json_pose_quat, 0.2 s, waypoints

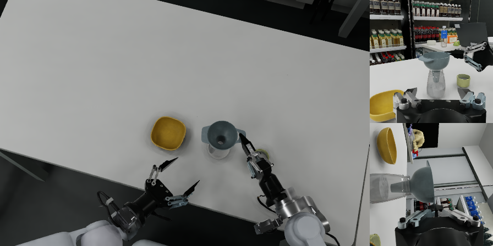R 519 -4 130, 70 72 7, 0 -9 100, 2. L 401 107 90, 84 -48 -26, -50 -87 0, 82. Camera 151 36 1272, 30 9 -95, 29 -96 0
{"right": {"position": [0.519, -0.004, 0.130], "rotation": [0.253, 0.277, 0.624, 0.685], "gripper": 0.002}, "left": {"position": [0.401, 0.107, 0.090], "rotation": [0.157, 0.766, -0.206, 0.588], "gripper": 0.082}}

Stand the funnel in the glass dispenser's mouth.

{"right": {"position": [0.518, -0.003, 0.128], "rotation": [0.251, 0.279, 0.625, 0.685], "gripper": 0.000}, "left": {"position": [0.401, 0.107, 0.091], "gripper": 0.083}}
